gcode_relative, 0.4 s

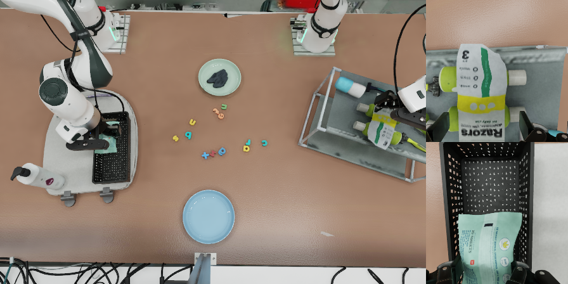R 554 -371 128, 0 0 -100, 7 -100 0, 59. L 529 594 292, -8 5 -100, -39 -92 -2, 89. Camera 882 21 1035, -33 0 -95, 0 100 1

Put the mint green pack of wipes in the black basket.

T1 G91 G1 X0.4 Y-0.1 Z-3.9 A0.0 B0.1 C-0.1 S18.9
T2 G91 G1 X3.3 Y5.5 Z-0.6 A0.0 B0.0 C0.2 S88.8
